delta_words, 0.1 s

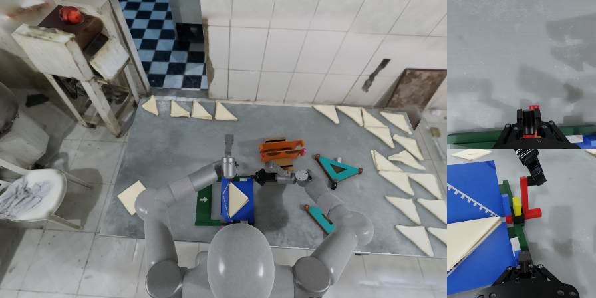R 158 1181 486, -92 36 18, 20 0 98, 0. L 25 1131 544, 2 87 50, 100 -1 -2, 16. Camera 1227, 0 87 49, 100 0 0

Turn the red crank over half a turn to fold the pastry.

R right 1 down 5 near 1 tipnear 1 tipright 1 L left 26 down 13 away 1 tipaway 0 close 6
